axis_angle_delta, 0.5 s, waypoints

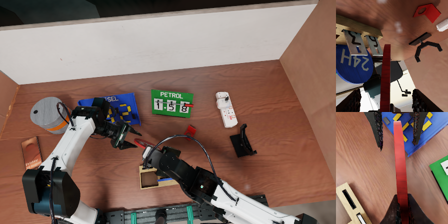R 222 -8 201, 64 52 -57, 77 -51 39, 7. L 284 67 177, -20 -76 -62, 77 -51 38, 45. Camera 49 -50 878, 45 -3 -89, -10 -99 -2

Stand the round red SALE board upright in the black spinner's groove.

right position: 1.6 -3.4 1.4; rotation: -0.31 0.17 -0.93 5.2; gripper: 0.0
left position: 1.0 3.3 2.2; rotation: -0.01 -0.86 0.51 1.1; gripper: 4.6
